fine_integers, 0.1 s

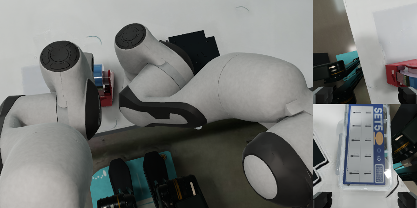R 606 -34 28, -11 -16 -98, -83 56 1, 78. L 560 146 142, 1 0 -100, 96 -27 0, 78. Camera 152 69 1157, 36 -8 -93, -23 -97 0
60553,-3427,2758,13959,-26150,1267,7800,56038,14635,14242,25015,18974,87,7800

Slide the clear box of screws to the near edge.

60556,-3316,2112,13779,-26448,1119,7800,56039,14635,14242,24992,18998,80,7800
